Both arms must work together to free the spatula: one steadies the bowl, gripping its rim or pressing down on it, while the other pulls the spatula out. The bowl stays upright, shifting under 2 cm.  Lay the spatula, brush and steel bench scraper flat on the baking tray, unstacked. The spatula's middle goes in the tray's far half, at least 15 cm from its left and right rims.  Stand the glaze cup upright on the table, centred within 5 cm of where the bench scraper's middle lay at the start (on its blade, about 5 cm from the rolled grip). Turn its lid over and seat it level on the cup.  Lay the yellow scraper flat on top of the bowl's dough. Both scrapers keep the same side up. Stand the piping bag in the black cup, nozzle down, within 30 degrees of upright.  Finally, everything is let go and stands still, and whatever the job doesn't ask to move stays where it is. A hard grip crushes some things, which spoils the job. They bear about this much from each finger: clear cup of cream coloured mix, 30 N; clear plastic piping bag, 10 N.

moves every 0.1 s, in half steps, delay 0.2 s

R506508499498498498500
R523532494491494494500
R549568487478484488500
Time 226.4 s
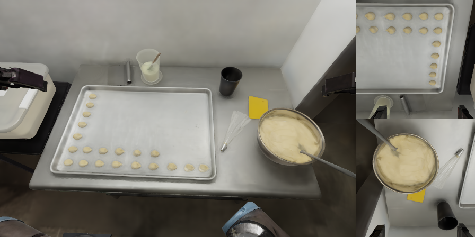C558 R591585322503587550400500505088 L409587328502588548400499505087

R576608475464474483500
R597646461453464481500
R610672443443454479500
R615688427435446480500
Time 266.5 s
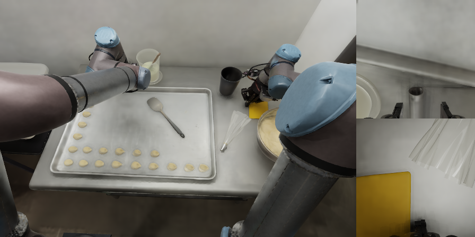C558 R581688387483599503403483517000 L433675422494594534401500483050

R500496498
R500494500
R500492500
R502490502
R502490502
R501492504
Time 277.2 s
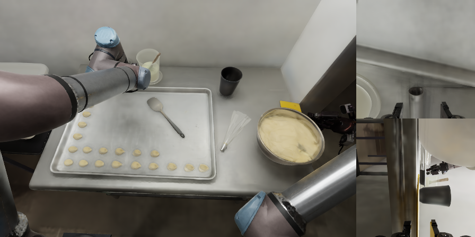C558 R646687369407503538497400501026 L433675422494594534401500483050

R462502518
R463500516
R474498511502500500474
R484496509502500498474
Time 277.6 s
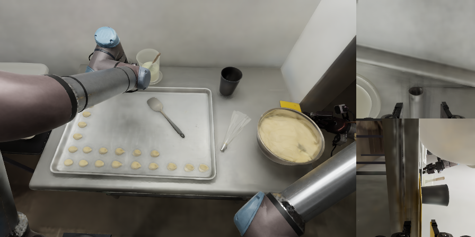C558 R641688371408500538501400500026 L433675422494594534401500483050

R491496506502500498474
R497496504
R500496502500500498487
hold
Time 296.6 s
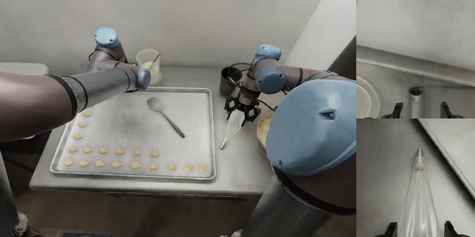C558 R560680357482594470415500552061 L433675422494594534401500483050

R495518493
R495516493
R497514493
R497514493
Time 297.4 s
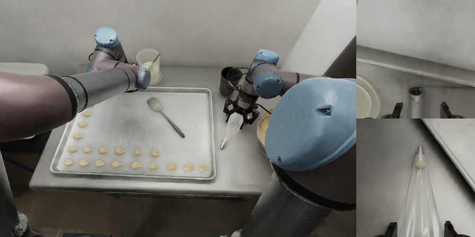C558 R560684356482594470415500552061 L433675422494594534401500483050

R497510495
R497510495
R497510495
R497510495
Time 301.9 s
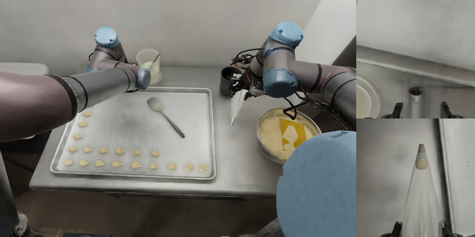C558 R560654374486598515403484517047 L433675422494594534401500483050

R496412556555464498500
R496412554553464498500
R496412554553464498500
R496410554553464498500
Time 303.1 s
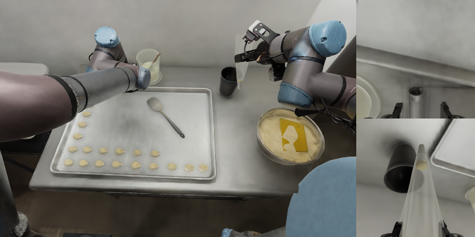C558 R558621395469569565407493464047 L433675422494594534401500483050

R501490508508494499500
R501496504
hold
hold
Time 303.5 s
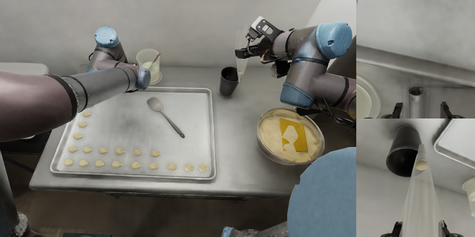C558 R557617397465563569409497458047 L433675422494594534401500483050

hold
hold
hold
hold
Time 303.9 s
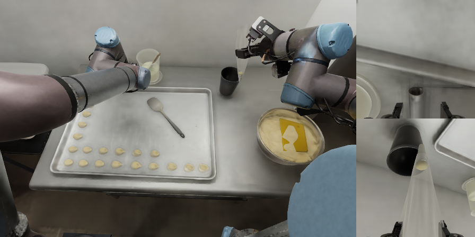C558 R558617397465563570410497457047 L433675422494594534401500483050

R496506524
R486520579506496499500
R472540629512492500500
R468546641514492501500
R471540613510492500500
R479528573508496499500
R487516540
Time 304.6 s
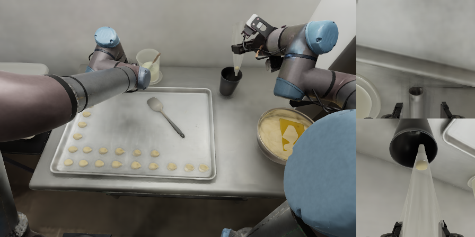C558 R556620409464560571411499455047 L433675422494594534401500483050

R492508519
R496504509
R497500504
hold
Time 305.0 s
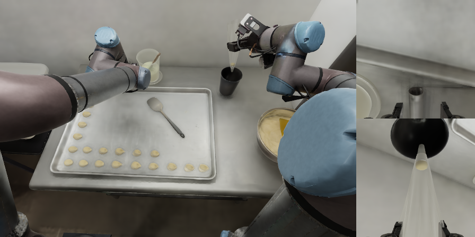C558 R554623416463559572411500454047 L433675422494594534401500483050

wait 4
R502510498
R504522499498500502500
R505532497
R507542497
R507548495
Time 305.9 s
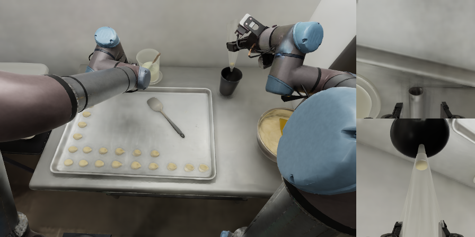C558 R554624417463558572411501454047 L433675422494594534401500483050

R505550495
R505550493
R505550493
R503550492
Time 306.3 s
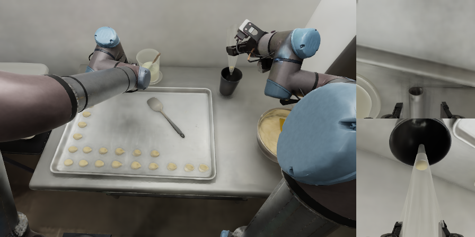C558 R554629416462559572411500454047 L433675422494594534401500483050

R503550492
R503550492
R503550492
R505550493
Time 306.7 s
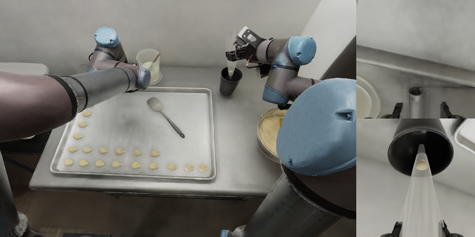C558 R555634415462559572411500454047 L433675422494594534401500483050

R505550493
R505550493
R503550492
R503550492
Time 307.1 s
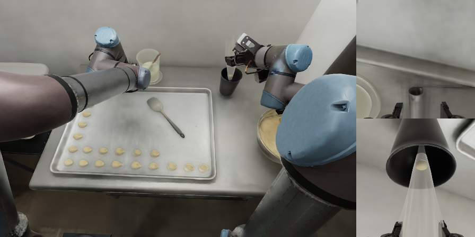C558 R555640415462559572411500454047 L433675422494594534401500483050

R503550492
R503550492
R503550492
R503548492
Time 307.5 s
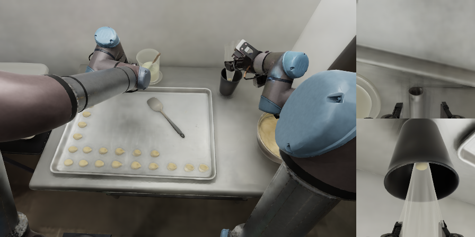C558 R555645414462559572411500454047 L433675422494594534401500483050

R503546492
R503542494
R503540496
R502530498498500500521
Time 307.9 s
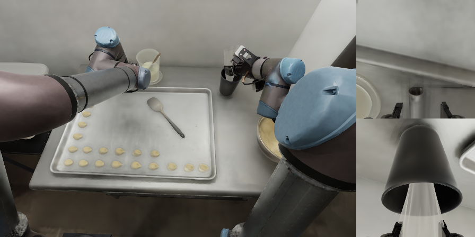C558 R556651413462559572411500454047 L433675422494594534401500483050

R500522498498500500521
R500514498500500500521
R500508498500500500521
R500506498500500500509
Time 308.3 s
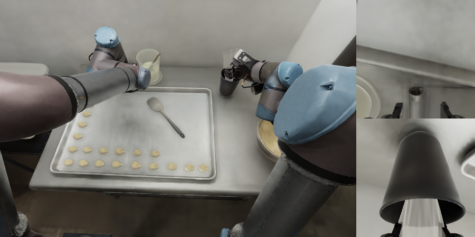C558 R556654413462559572411500454053 L433675422494594534401500483050

R500506498
R500504498
hold
hold
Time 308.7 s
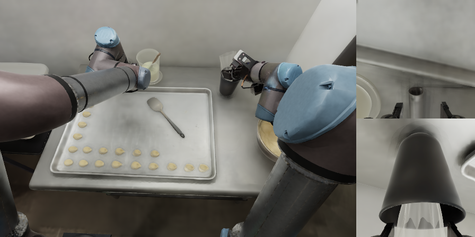C558 R556655413462559572411500454068 L433675422494594534401500483050

hold
hold
hold
hold
hold
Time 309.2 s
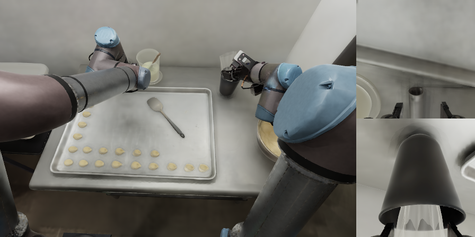C558 R556655413462559571411499454068 L433675422494594534401500483050

R503488494
R508476487
R512464478
R515452472
R519440463
R522428455
R525418450
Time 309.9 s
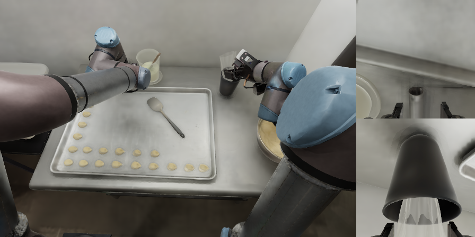C558 R557652410462559571411499454068 L433675422494594534401500483050

R528412444
R528402444
R528392446
R525374452500500500478
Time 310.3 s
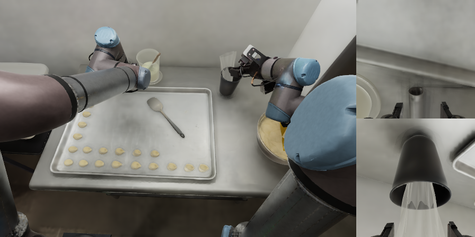C558 R560643405462559571411499454068 L433675422494594534401500483050

R522360455500500500478
R519346461500500500462
R519336465500500500462
R513372474500500500474
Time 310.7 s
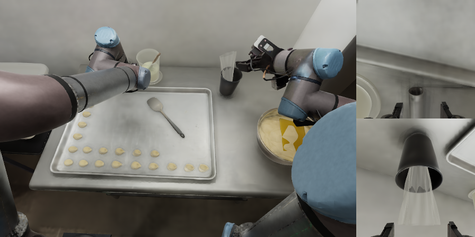C558 R563629399462559571411499454062 L433675422494594534401500483050

R508410481500500500484
R504446489
R501470494
R500484498
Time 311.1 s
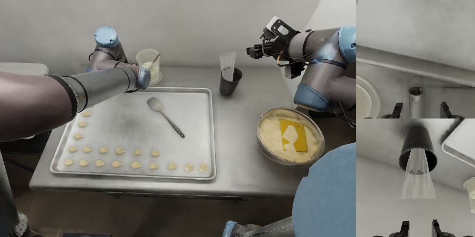C558 R565613395462559571411499454031 L433675422494594534401500483050

R500490500
R500494500
hold
hold
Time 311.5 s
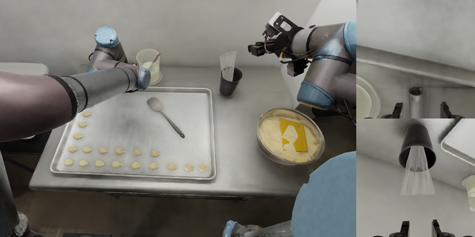C558 R565611395462559571411499454030 L433675422494594534401500483050

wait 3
L498500512501502496500
L496502522501502492500
L494502533502504488500
L492504541503504484500
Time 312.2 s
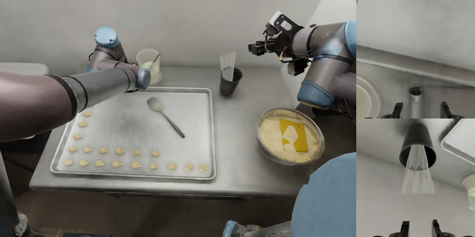C558 R565610395462559571411499454030 L433675422494594534401500483050

L494504546503506482500
L493504548503506482500
L493506548503506482492
L494508546503506482492
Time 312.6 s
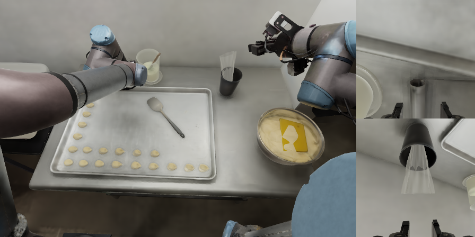C558 R565610395462559571411499454030 L433676426500594535401506485050

L495516540502504488492
L498522534501502492490
L499532528
L502538525
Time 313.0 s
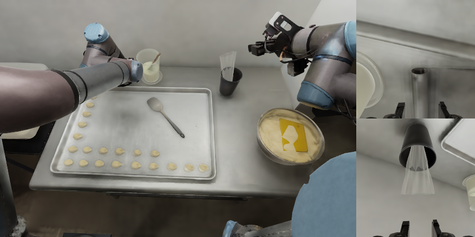C558 R565610395462559571411499454030 L432677432508593536402513487043

L502540521
L503542519
L503538517
L503536517
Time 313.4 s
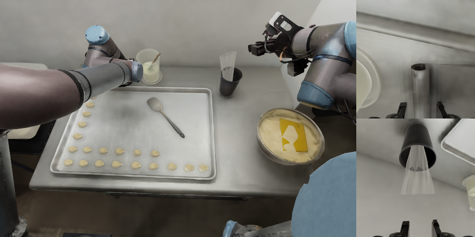C558 R565610395462559571411499454030 L432681435509593536402514487040

L502526513
L501518508
L501512504
L500506502
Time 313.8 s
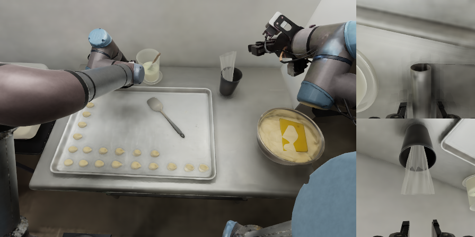C558 R565610395462559571411499454030 L433685437509593536402514487040

L500504502500500500460
L500502502500500500460
L500502502500500500460
hold
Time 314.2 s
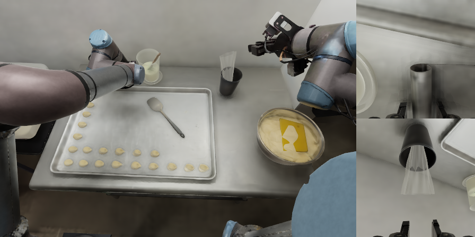C558 R565610395462559571411499454030 L433686437509593536402514487040

L500500500500500500470
L500500500500500500476
L500500500500500500476
L500500500500500500476
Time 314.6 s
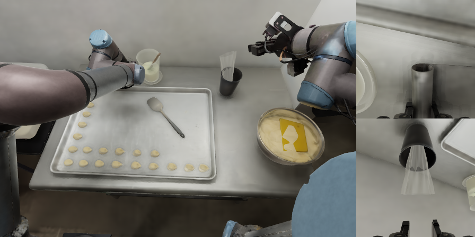C558 R565610395462559571411499454030 L433686437509593536402514487024

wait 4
L498482498500506500490
L499466496500512500490
L500440490500512500490
L501414486500510498490
L503406460500512498490
L504404434500514500490
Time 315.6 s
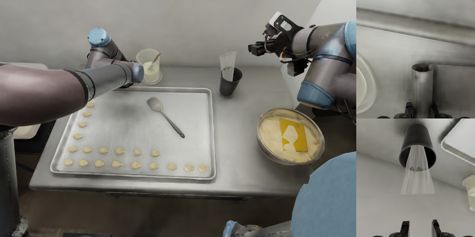C558 R565610395462559571411499454030 L433683436510593535401514491024

L505410407500518500490
L506412391500520500490
L509416382500520500490
L508416377500522500490
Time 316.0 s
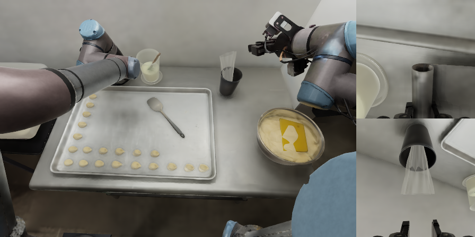C558 R565610395462559571411499454030 L433672430512593535401515496024

L509418374500522500490
L509418374500522500490
L507438404500516500490
L506458434500510500490
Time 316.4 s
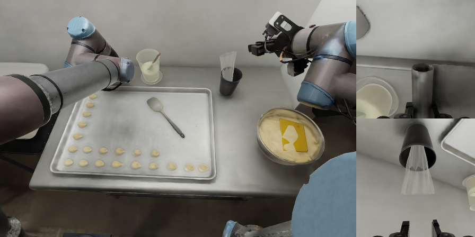C558 R565610395462559571411499454030 L434662416515593533401515505024

L503476462500506500490
L504486480
L502492488
L503494494
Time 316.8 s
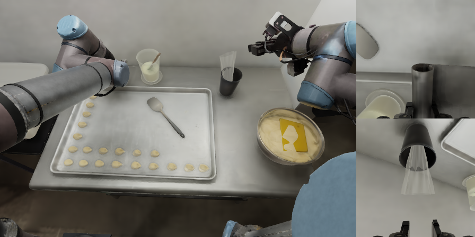C558 R565610395462559571411499454030 L434656407517593533402515510024

L503496496
hold
hold
hold
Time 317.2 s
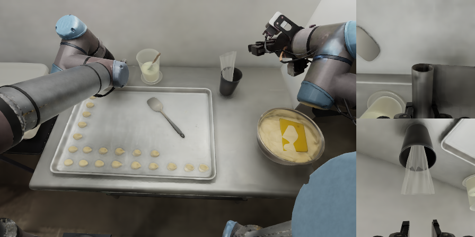C558 R565610395462559571411499454030 L434656405517593532402515511024

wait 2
L499510494
L499520484
L499518484
L500524478
L500524476
L502520480
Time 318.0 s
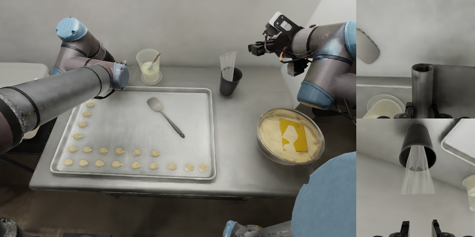C558 R565610395462559571411499454030 L434657404517593532402515511024

L500524478
L500526476
L500520480
L500522478
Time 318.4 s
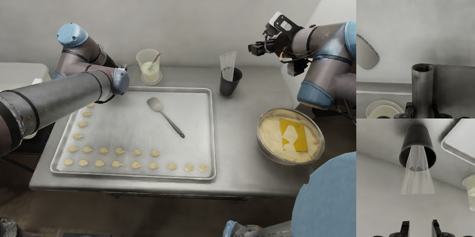C558 R565610395462559571411499454030 L435660401517593532402515511024

L501524474
L502520480
L500524476
L500526476
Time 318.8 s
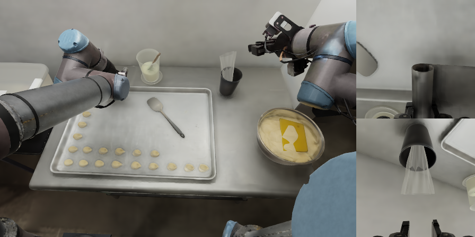C558 R565610395462559571411499454030 L435663399517593532402515511024

L500520480
L500524478
L501526474
L502520480
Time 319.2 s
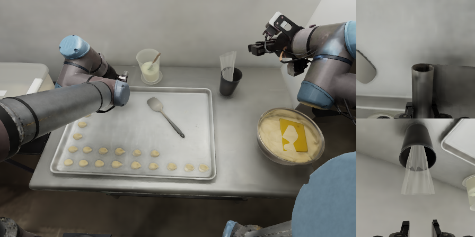C558 R565610395462559571411499454030 L435666396517593532402515511024

L500522476
L500524476
L500520480
L500524478
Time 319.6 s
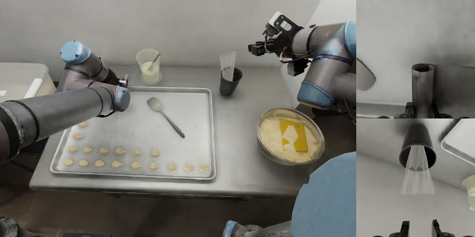C558 R565610395462559571411499454030 L435669393517593532402515511024

L501526474
L502520480
L500524476
L501526474
